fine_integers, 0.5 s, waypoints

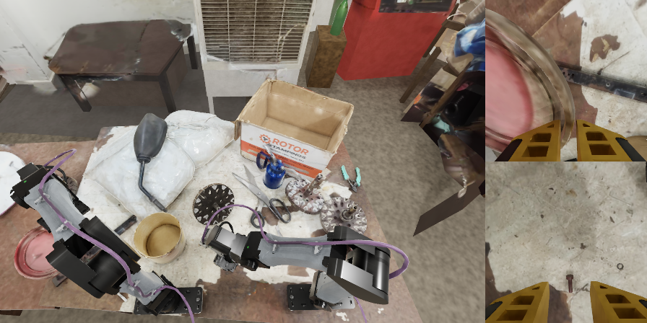R 127 70 51, 19 39 -90, 89 -45 0, 28. L 176 501 176, -12 27 -96, 81 -52 -25, 8. Camera -83 20 899, 56 -2 -83, -2 -100 1
12672,7043,5095,-24236,-14935,-5591,2783,17569,50086,17559,-25102,-13346,-287,831

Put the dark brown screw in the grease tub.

12618,6726,3304,-24003,-15946,-4919,2665,17570,50086,17559,-25091,-13363,-266,0
